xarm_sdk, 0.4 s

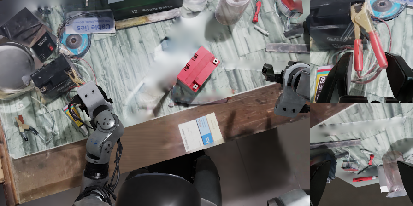R 337 -268 173, 37 -2 -93, 17 98 5, 81. L 298 241 64, 66 55 -52, 57 -81 -14, 38. Camera 159 1 864, 13 6 -99, 4 -100 -5
right.set_servo_cartesian([337.4, -268.2, 172.9, 177.2, 21.9, 169.0])
right.set_gripper_position(844)
left.set_servo_cartesian([297.5, 241.5, 64.4, -165.2, -57.5, 22.3])
left.set_gripper_position(394)

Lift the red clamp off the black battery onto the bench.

right.set_servo_cartesian([337.4, -268.0, 173.0, 177.2, 21.9, 169.0])
right.set_gripper_position(846)
left.set_servo_cartesian([280.6, 229.3, 86.1, -165.9, -57.4, 23.0])
left.set_gripper_position(0)
